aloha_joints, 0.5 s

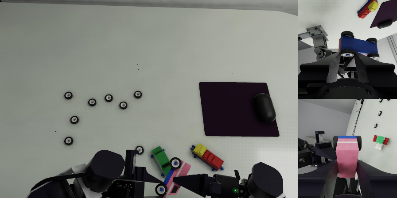R joints 25 57 11 36 -56 -113, 160 -52 206, 14 99 -10, 23 -13 -96, 31. L joints -55 61 46 -24 20 33, 133 -7 222, 13 -80 -58, 97 -2 24, 27. Camera 23 16 885, 46 2 -89, 5 -100 1
[-0.965, 1.065, 0.808, -0.416, 0.356, 0.574, 0.31, 0.439, 0.997, 0.194, 0.632, -0.973, -1.964, 0.35]

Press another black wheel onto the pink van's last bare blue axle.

[-0.984, 1.078, 0.856, -0.476, 0.327, 0.571, 0.16, 0.439, 0.991, 0.194, 0.635, -0.979, -1.964, 0.19]
